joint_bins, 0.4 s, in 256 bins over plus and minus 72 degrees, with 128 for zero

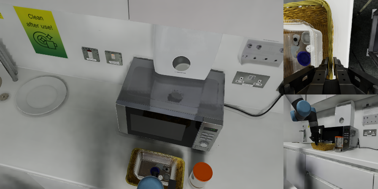R joints -200 -94 146 -158 -84 70, 402 20 65, 28 0 -96, -96 0 -28, 10. Camera 135 1 1025, 60 14 -79, 22 -97 0

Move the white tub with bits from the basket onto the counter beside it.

132 122 115 150 126 131 66
